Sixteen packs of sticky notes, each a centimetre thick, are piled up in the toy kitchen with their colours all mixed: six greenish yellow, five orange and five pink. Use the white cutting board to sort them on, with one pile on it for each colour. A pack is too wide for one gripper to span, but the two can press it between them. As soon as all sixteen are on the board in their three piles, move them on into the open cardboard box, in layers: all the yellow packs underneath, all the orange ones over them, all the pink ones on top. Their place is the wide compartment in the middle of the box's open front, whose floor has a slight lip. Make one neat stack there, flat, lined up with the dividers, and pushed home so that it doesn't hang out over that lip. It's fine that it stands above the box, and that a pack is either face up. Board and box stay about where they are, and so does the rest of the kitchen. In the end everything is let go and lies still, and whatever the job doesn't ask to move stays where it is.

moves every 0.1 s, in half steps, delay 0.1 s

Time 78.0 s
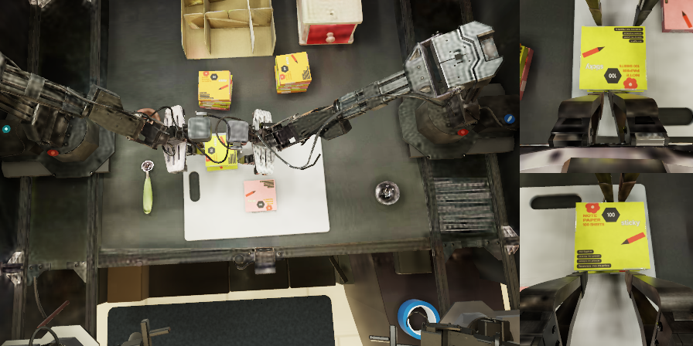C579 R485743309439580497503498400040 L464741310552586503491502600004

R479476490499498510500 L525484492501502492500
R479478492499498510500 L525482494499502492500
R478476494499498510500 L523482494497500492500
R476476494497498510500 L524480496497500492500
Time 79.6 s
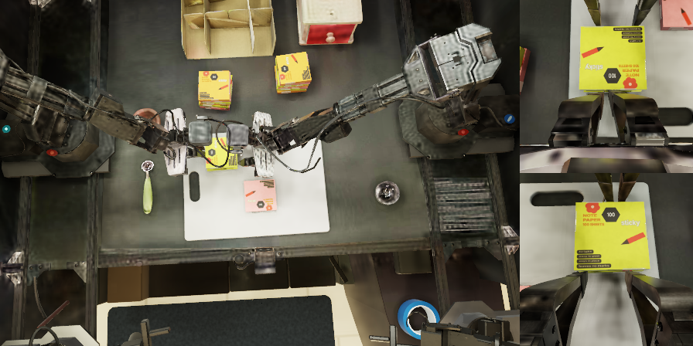C579 R485744308440580498504500400040 L464743309551586504491500600004

R484496495497496508500 L506508494
R484492495497496508500 L508502497
R484488497497498508500 L508500497
R492494497500498504500 L502502498500502498500
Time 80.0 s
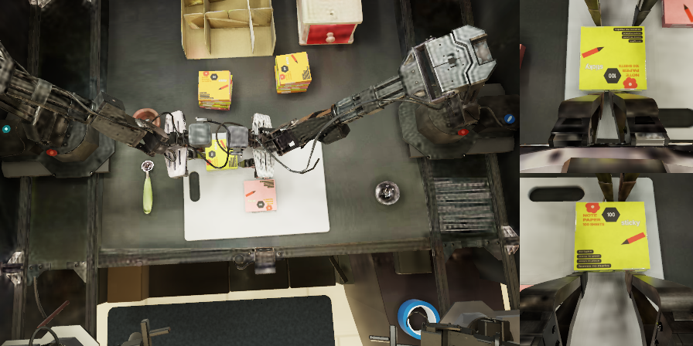C579 R485746308440580497505500400040 L464745309552585505491500600004

R502500494500496502500 L494506500500502502500
R509492493 L486504499
R514482495500498504500 L476506500
R522476496 L470498502
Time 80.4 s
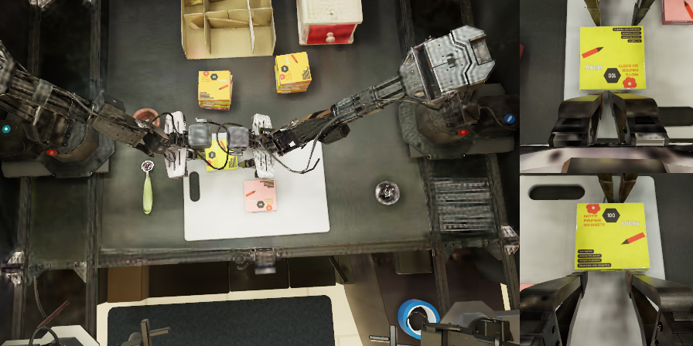C579 R485747308440580497505500400040 L463745309551586504491500600004

R526470498 L468488497
R516470495 L484478499
R506468494 L498474502500498498500
R505466514 L492476523
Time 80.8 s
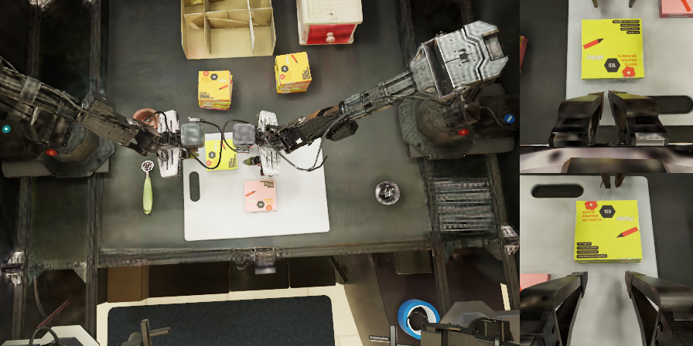C579 R488743309439579497505501400040 L460743309551586505492500600004

R507464537 L484472545498500500500
R505462569498504502500 L476472576
R505464593496508502500 L470476598496494502500
R506474605496510502500 L469484612494492502500
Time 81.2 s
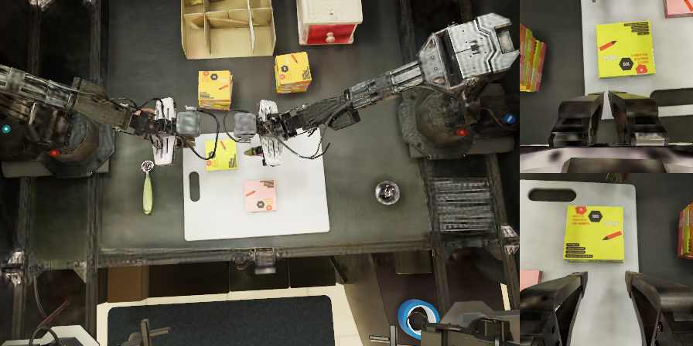C579 R489739315439579497508502400040 L458738316551586503498498600004

R505482611496510502500 L469488618494490500500
R502492606496508502500 L471494616492488499500
R498498604494510500500 L473498610492490499500
R499498588494510500500 L480498597494492500500
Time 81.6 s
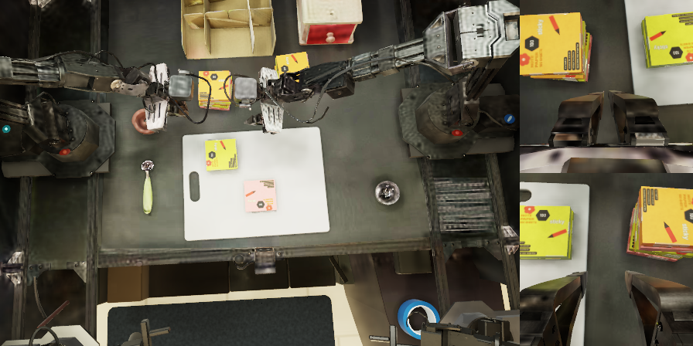C579 R489737335439579498506502400040 L453736335550586501500499600004

R496498576494508502500 L483498585494492500500
R496496554496504502500 L487498563496494500500
R495496540 L490498549
R492496523 L497498532
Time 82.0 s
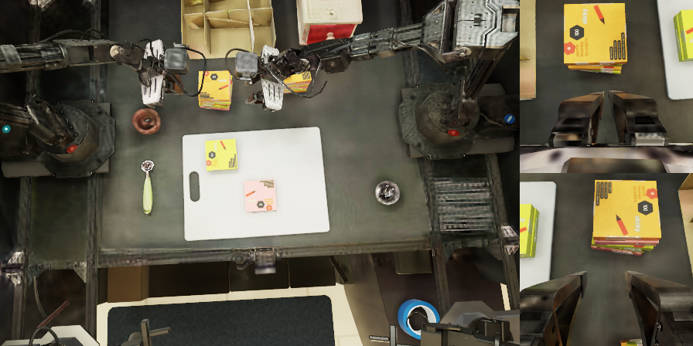C579 R490737348440580498503499400040 L450736349551586500499501600004

R491496513 L500498522
R474498504 L519502512
R454498500 L539500511
R452498498 L544502507
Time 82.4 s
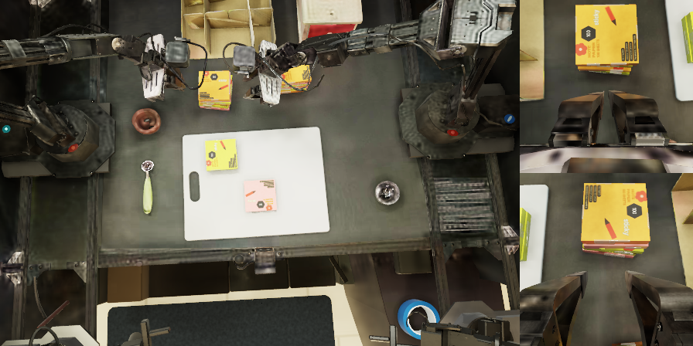C579 R486738350440580498502499400040 L453736351550586500498502600004

R460498497 L540502503
R471500492 L526504502
R477500488 L516504503
R485500487 L510504503
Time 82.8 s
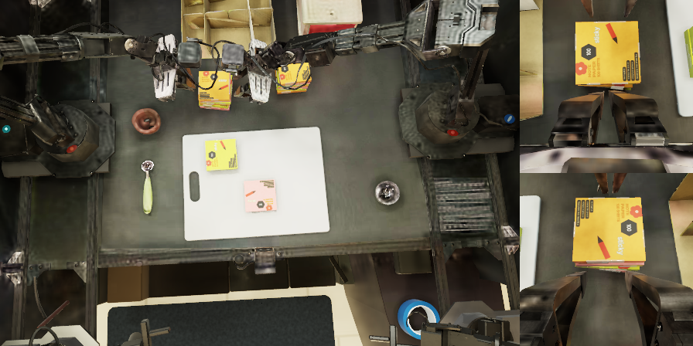C579 R482738351440580498501499400040 L458737351550586499498502600004

R489496487 L508500503
R491494489 L504498502
R491492489 L504498504
R493494487 L504496504
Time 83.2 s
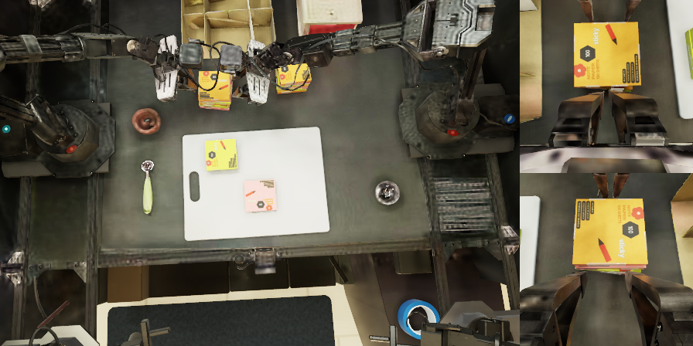C579 R481739351440580498501499400040 L458737351550586500498502600004

R493494489 L502498504
R495496492
R496498496
R498498496
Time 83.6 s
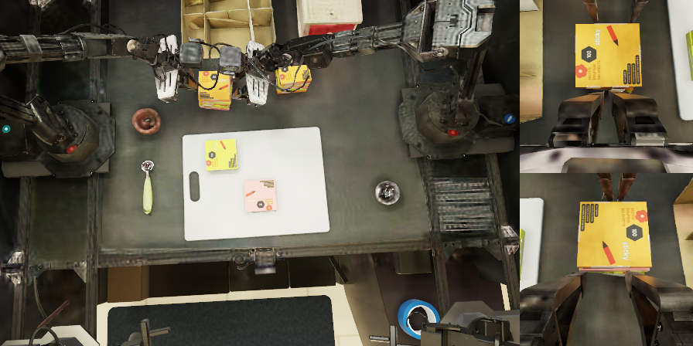C579 R481738350440580498502499400040 L458737351550586500497502600004

hold
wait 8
R500500500 L510500499
R498498498 L522500500
R494494498 L524498498500502498500
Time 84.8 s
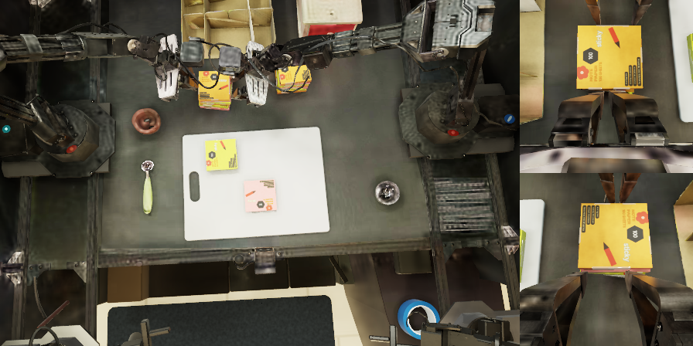C579 R481738349439579498502499400040 L459737352550586500496502600004

R492490495502500502500 L520494496
R484472495503498508500 L515488491502504496500
R479454492505498512500 L511484489502506496500
R481444492503498512500 L517470491504506494500
